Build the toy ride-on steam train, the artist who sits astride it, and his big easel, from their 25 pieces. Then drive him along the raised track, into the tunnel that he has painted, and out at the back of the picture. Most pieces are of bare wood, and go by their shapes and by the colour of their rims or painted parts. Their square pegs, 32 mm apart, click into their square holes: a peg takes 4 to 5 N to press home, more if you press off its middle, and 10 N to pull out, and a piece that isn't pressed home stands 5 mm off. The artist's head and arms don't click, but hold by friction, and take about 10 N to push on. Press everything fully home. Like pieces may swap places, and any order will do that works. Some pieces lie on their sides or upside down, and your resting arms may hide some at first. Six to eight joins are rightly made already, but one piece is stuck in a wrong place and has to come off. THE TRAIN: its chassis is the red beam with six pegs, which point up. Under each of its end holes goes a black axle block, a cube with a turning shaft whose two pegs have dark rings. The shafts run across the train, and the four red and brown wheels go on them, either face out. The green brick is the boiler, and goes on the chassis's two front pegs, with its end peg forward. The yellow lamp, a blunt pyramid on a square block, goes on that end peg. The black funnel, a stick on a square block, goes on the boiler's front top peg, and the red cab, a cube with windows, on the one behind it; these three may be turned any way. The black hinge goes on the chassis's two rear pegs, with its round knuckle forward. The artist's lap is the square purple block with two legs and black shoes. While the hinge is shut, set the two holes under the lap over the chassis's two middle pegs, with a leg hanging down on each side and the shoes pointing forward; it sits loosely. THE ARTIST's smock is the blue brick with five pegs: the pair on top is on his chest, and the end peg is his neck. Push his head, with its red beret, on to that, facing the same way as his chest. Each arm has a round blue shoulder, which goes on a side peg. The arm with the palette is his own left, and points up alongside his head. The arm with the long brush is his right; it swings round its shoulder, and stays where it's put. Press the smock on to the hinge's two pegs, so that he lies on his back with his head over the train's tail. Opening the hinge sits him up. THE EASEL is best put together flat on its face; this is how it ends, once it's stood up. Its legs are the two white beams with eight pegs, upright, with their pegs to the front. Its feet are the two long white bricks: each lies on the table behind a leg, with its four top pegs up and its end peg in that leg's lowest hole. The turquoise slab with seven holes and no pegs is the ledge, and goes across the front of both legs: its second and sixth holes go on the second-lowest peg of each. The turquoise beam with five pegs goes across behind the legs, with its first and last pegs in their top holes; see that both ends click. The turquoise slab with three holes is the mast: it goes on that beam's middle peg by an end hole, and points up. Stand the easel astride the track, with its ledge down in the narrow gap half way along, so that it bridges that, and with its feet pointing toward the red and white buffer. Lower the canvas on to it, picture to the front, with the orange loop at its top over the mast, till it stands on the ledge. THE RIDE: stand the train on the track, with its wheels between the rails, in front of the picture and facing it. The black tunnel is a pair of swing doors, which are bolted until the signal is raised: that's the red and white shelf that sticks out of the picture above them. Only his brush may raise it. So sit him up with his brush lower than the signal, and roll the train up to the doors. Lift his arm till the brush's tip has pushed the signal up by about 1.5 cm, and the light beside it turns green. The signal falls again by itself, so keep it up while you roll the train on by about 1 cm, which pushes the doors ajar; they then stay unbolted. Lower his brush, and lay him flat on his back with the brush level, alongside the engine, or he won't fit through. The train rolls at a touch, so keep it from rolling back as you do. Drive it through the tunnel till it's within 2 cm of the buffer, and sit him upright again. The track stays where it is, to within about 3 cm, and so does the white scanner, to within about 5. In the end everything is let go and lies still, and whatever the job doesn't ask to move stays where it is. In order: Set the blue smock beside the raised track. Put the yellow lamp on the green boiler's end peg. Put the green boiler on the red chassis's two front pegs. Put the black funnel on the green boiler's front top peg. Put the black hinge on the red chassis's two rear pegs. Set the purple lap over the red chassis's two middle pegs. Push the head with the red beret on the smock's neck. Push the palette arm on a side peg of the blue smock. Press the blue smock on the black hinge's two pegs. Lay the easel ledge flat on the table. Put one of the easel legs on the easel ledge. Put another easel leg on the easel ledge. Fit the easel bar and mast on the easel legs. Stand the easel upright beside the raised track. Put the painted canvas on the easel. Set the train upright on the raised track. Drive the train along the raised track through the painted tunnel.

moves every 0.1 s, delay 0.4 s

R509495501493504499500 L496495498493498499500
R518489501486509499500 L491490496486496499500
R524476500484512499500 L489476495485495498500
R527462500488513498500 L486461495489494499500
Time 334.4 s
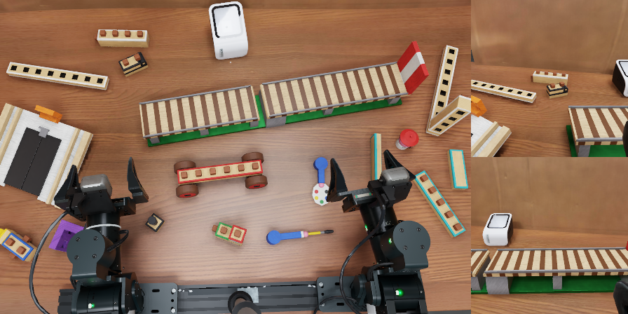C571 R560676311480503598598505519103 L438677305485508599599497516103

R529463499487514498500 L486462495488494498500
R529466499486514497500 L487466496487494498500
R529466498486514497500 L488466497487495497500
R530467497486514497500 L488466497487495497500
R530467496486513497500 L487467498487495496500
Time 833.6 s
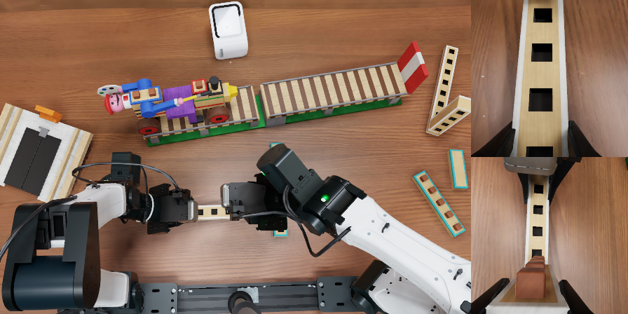C571 R504695289441580509497488599031 L476724290571571503505500400031

R506508497498500497490
R506508497498500497490
R506508496498500497490
R504507497
R506509495498500497490
R508511494497500496490
R509513493496501496490
R510514491495501495490
R510515491495501495490
R512517489494501494490
R513519488493501493490
R513519488493501493490
R513519488493501493490
R513519488493501493490
R513519488493501493490
R512519488493501493490
R512519488493501493490
R513519488493501493490
R513519489493501493490
R512519488493501493490
R513518488493503493490
R513518488492504493490
R515520487492503492490
R516522487492502491490
R518525487492501490490
R519526487492502489490
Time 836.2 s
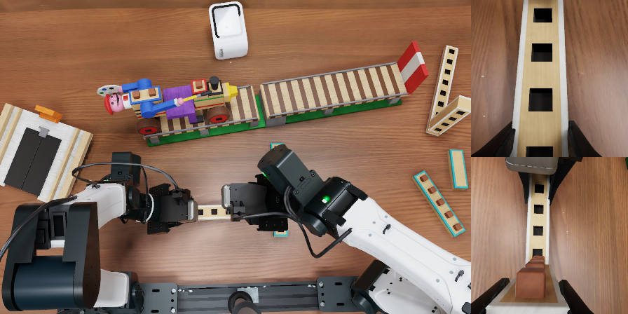C571 R504695289441580509498488599031 L476724290571571503505500400031

R517523489492502490490 L498501500
R516522489493502491490 L497501501
R516522489493502491490 L497501501
R516522489493502491490 L498501501
R516522489493502491490 L498501501
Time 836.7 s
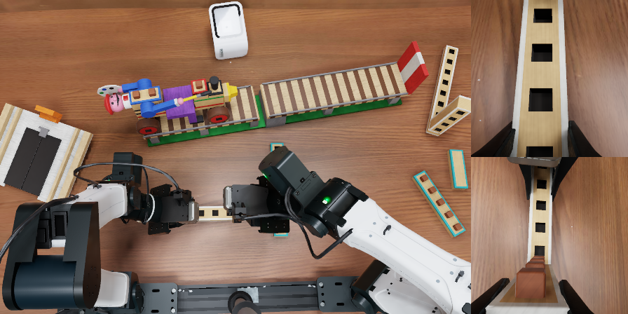C571 R505696288442581508498489599031 L477724290571570502504500400031

R516522489493502491490 L497501501
R516522489493502491490 L497501501
R516522489493502491490 L497501501
R511522497493501489490 L497501501
R506523505493501487490 L498501501
R508529506491500482490 L498501501
R513536505490499478490 L497501501
R516537503492501480490 L497501501
R519535501495504481490 L497501501
R521534499498503484490 L497501501
R524535497498502485490 L497501501
R523535497499501485490 L498501501
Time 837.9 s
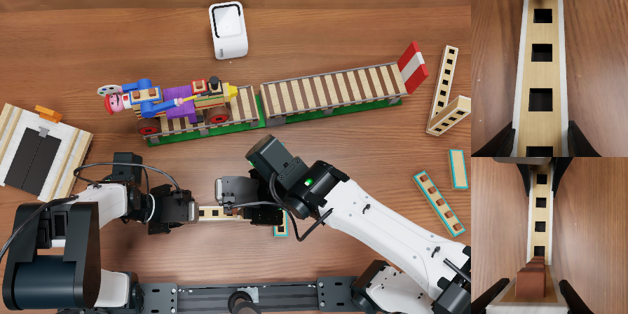C571 R503698290450587499497499600031 L477724290571570502503500400031

R523534498499502486490 L498501501
R514521500500501491490 L497501501
R505508501501500496490 L497501501
R501502502501500499490 L497501501
R498498502501499501490 L497501501
R498498501 L497501501
R499499502 L498501501
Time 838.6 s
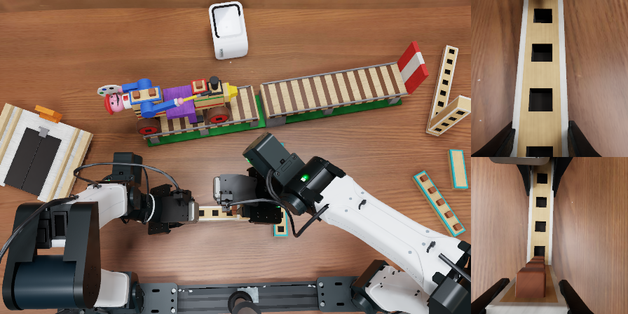C571 R503698290450587499497499600031 L477724290571570502504500400031

R499499502 L498501501
R499499502 L497501501
R499499502 L497501501
R499499502 L497501501
R499499502 L497501501
R499499502 L497501501
R499499502 L498501501500499501527
R499498502 L498501501500499501527
R499499502 L497501501500499501522
R499499502 L497500502
R499499502 L497500503
R499499502 L497500503
R499499502 L497500503
R499499502 L497499503
R499499502 L497499503
R499499502 L498499503
R499499502 L498499503
R499499502 L498499503
R499499502 L498499503
R499499502 L498499503
R499499502 L498499503
R499499502 L498499503
R499499502 L499499503
R499499502 L499499502
R499499502 L499499502
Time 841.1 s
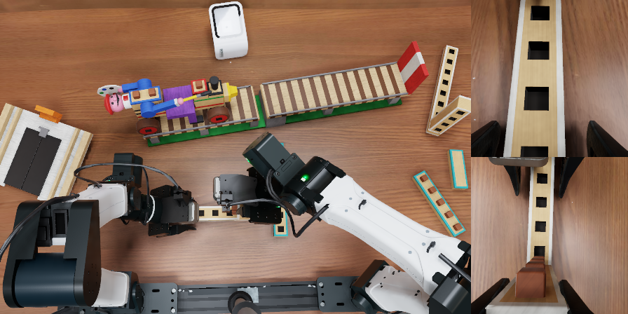C571 R503698290450587499497499600031 L477724289571570501504498400057

R499498502 L499499502
R499499502 L499499502
R499499502 L499499502
R499499502 L499498502
R499499502 L499498502
R499499502 L499498502
R499498502 L499499502
R499499502 L499499502
R499499502 L499499502
R499499502 L499499502
R499499502 L499499502
R499499502 L500499502
R499499502 L500499501
R499499502
R499499502 L490488501
R499499502 L480477500
R499499502 L480475506503501500500
R499499502 L478472513508503500500
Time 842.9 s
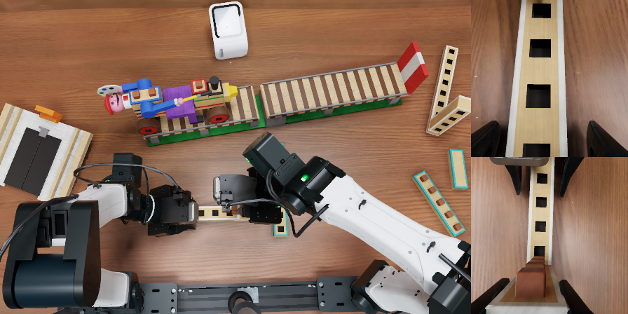C571 R503698290450587499497499600031 L477724290571571502504499400057

R499499502 L476470509507504500500
R499499502 L478474509507504501500
R499499502 L480473518512502503500
R499499502 L480470522513498504500
R499499502 L479465526514495504500
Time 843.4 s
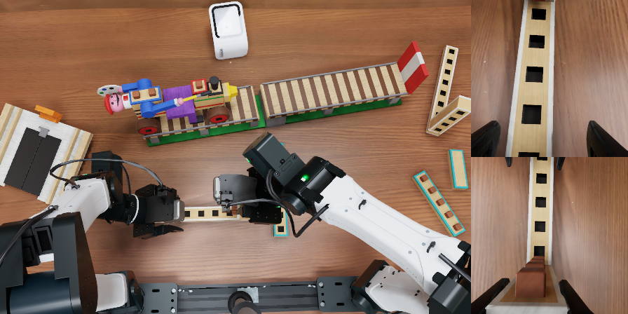C571 R503698290450587499497499600031 L469715287572570500507492401057

R499499502 L485473521510496503500
R499499502 L483475520510494503500
R499499502 L479473520510492504500
R499499502 L475469523512491505500
R499499502 L471470525513490506500
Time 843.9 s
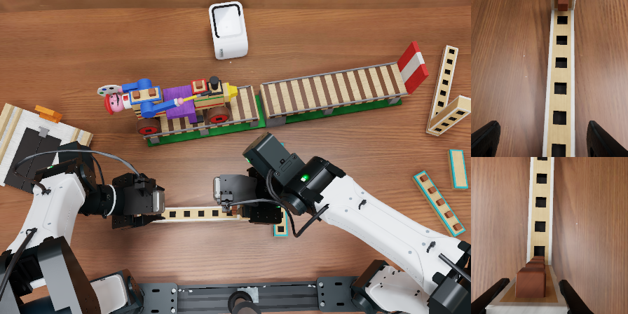C571 R503698290450587499497499600031 L461704294569572513511508401057

R499499502 L467474523512489506500
R499499501 L471478520510490505500
R499485501 L467483519512490507500
R499472502 L463488519513489509500
R497468504 L468490516511491508500
